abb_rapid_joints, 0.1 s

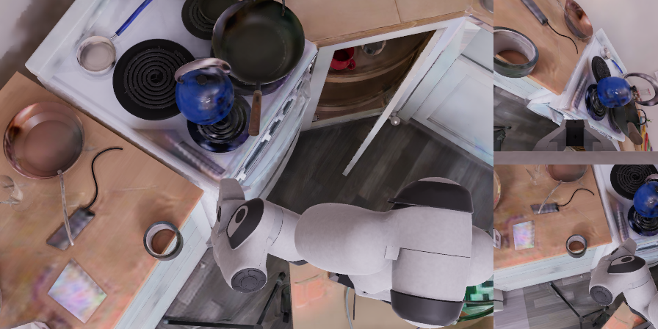R joints -34 -13 49 -161 -77 152 110, 386 48 165, 45 -50 -74, 19 -75 63, 0. Camera 233 260 1569, 9 -23 -97, -92 -38 0
MoveAbsJ [-33.9,-13.1,49.3,-161.0,-76.7,151.6,110.2], vmax, fine, tool0;
g_MoveTo 0.0;

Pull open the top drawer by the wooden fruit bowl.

MoveAbsJ [-36.8,6.8,55.2,-155.5,-102.2,133.5,127.1], vmax, fine, tool0;
